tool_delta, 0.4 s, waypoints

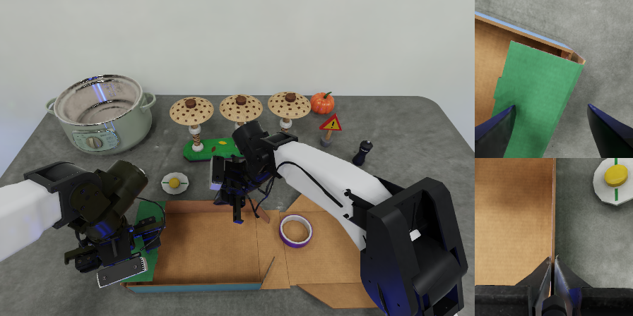R -46 550 335, -58 81 1, -2 -3 100, 2. L -213 529 200, -3 100 2, -93 -2 -37, 63. Camera 605, 0 76 65, 100 0 0

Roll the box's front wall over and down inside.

R496491504504498502498 L505517511497502526493
